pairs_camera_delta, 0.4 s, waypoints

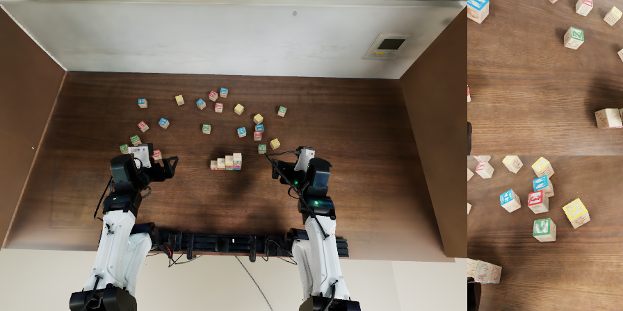R 184 26 834, -28 -48 84, 93 10 36, 100. L -249 17 841, 31 -46 83, 92 -7 -38, 101. Camera 933, 0 -36 -93

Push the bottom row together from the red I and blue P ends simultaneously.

done
